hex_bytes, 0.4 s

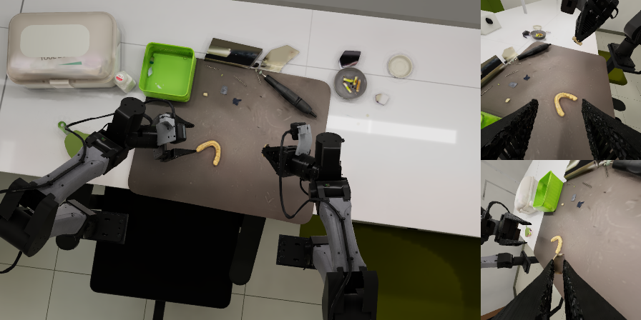R 66 1214 185, -75 53 41, 63 76 18, 14. L -132 1221 219, 87 49 5, 9 -6 -99, 65. Camera 1337, 0 99 13, 100 0 0

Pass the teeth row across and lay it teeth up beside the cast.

7FF6359F3B006F6973FFF8E07F27C1758A919274B1
